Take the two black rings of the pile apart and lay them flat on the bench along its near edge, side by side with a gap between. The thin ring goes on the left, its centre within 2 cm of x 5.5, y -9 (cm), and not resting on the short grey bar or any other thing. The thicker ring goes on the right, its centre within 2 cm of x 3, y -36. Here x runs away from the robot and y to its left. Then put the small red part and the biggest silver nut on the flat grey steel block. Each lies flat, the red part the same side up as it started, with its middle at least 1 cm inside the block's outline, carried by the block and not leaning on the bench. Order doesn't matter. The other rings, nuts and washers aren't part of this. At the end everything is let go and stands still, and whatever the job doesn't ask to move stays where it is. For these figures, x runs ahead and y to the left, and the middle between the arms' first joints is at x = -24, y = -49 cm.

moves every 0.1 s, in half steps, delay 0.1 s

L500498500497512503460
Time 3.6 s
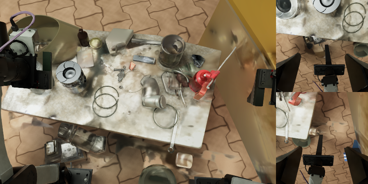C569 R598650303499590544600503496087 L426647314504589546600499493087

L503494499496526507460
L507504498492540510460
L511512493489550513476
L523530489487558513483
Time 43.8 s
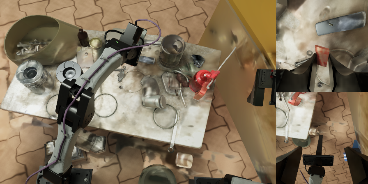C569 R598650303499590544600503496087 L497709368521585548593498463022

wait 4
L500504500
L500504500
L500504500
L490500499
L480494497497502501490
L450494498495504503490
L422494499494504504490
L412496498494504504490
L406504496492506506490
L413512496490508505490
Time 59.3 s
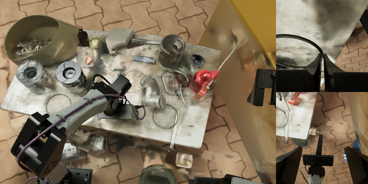C569 R598650303499590544600503496087 L466714303498600498495498400004

L553516463
L548520464
L543526466500492500497
L535528472500488500497
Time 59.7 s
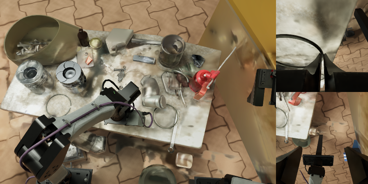C569 R598650303499590544600503496087 L473715299499600499490499400004

L532530473500488500497
L525528475498490499497
L520526479497490501497
L515524480497490501497
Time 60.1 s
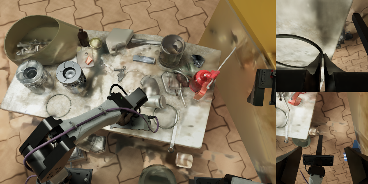C569 R598650303499590544600503496087 L478716295499600499491499400004

L515522480497492501497
L511526485497492501497
L508530490497492501497
L503534492497492501497
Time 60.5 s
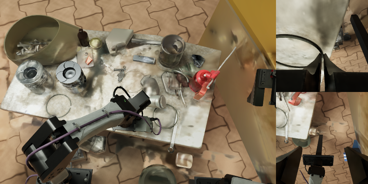C569 R598650303499590544600503496087 L480717294499600499492499400004

L503532492498494499497
L501528492498494499497
L498526489497494501497
L494524485497494503497
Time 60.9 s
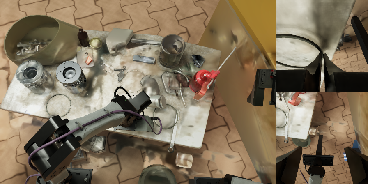C569 R598650303499590544600503496087 L481719295500600500493500400004

L492524485497494503497
L492524485497494503497
L492524485497494503497
L496518488497496503497
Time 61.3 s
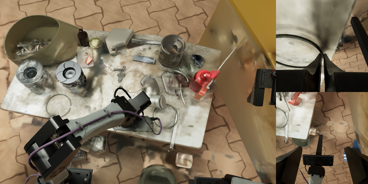C569 R598650303499590544600503496087 L481720294500600500494500400004

L498512493
L501504498
hold
hold
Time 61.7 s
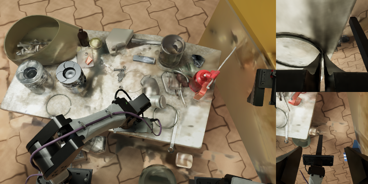C569 R598650303499590544600503496087 L481721293499600499495499400004

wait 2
L498500499498500499521
L498500499498500499521
L498500499500500500517
hold
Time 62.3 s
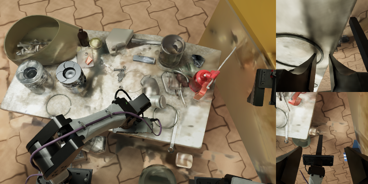C569 R598650303499590544600503496087 L481721293499600499496499400024

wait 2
L500478500
L500458500
L500426500
L503394503
L505382504
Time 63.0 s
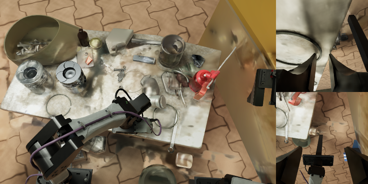C569 R598650303499590544600503496087 L480719292497600498496498400024

L498386499
L489422490
L486450487
L489466490
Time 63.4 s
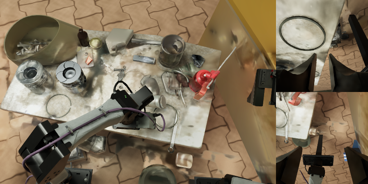C569 R598650303499590544600503496087 L482707294499600499496499400024

L493468496
L498470499
L500470500
L502472501
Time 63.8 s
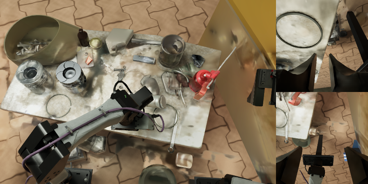C569 R598650303499590544600503496087 L480706293497600498496497400024

L502478501
L500490500
hold
hold
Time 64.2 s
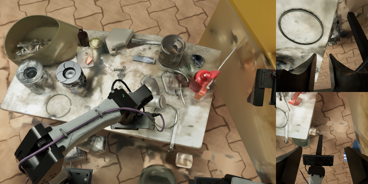C569 R598650303499590544600503496087 L481703293499600499496499400024

hold
hold
hold
hold
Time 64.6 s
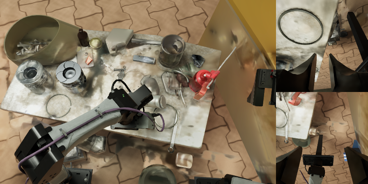C569 R598650303499590544600503496087 L481703293499600499496499400024

hold
hold
hold
hold
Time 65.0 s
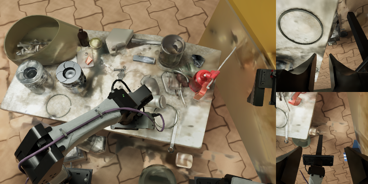C569 R598650303499590544600503496087 L481703293499600499496499400024

hold
hold
hold
hold
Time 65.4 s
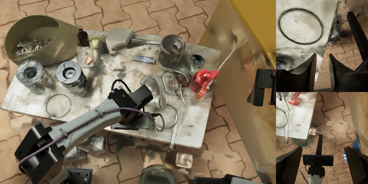C569 R598650303499590544600503496087 L481703293499600499496499400024

done
